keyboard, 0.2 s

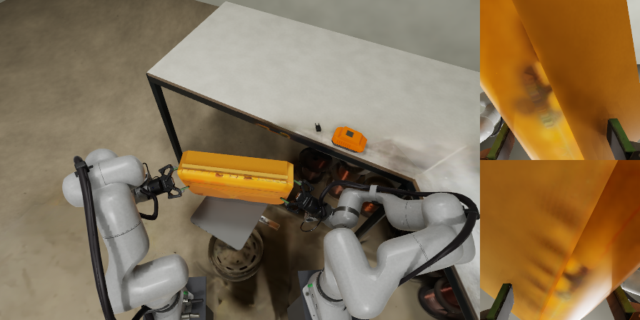R 185 1109 584, -82 -46 33, -55 47 -69, 91. L -264 1106 649, 95 -18 27, -32 -50 80, 91. Camera 2120, -1 83 55, 100 2 0

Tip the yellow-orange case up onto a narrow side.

R> d4 r1 w20 k5 j1 L> d3 r2 w20 k5 j1
